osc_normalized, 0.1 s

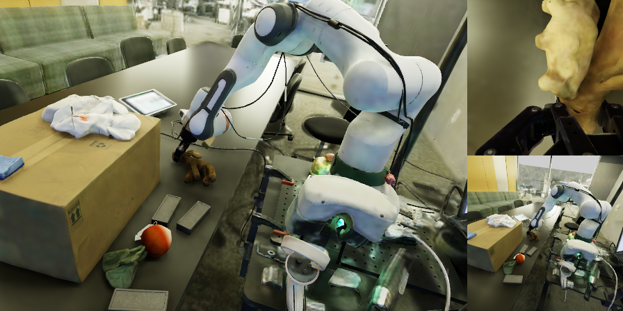R 602 -267 23, 34 3 -94, -7 100 0, 32. Camera 190 656 678, 16 -84 -52, -95 -27 15

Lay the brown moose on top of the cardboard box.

[0.001, 0.000, 0.016, 0.000, 0.000, 0.000, 1.00]
